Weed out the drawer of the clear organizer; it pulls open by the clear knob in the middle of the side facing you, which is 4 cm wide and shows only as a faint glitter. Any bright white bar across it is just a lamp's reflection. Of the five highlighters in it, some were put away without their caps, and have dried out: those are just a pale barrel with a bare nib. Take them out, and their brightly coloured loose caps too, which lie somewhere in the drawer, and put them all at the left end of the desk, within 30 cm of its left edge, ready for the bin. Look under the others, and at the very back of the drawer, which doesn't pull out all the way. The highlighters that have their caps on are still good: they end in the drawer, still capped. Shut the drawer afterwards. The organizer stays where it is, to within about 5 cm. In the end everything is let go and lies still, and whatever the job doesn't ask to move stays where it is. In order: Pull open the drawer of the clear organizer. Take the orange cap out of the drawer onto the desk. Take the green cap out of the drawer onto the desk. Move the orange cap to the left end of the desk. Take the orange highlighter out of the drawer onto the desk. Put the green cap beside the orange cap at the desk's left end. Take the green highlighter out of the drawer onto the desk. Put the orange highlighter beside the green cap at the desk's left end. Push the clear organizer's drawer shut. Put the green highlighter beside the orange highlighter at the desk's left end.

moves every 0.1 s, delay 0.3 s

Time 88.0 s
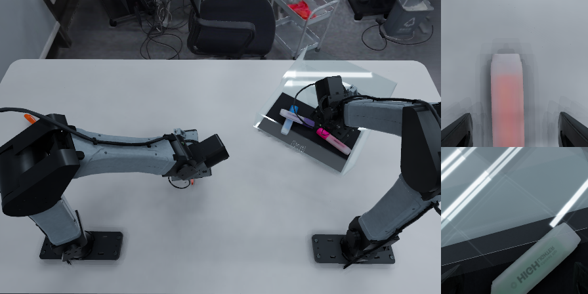C562 R593673369545578543567502426082 L478677333496590543599498514064

R504517490495500498500 L495511502497500503500
R504517491495500498500 L497509501498500502500
R503517490495500498500 L499505500
R503517490495500498500 L501502500
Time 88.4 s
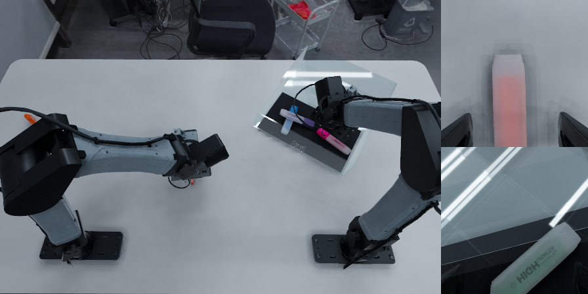C562 R593673369545578543567502426082 L477679333494591542599500514064

R504517490495500498500
R504517490495500498500
R503517490495500498500
R504517490495500498500
R504517490495500498500
R503517490495500498500
R503517490495500498500
R504517490495500498500
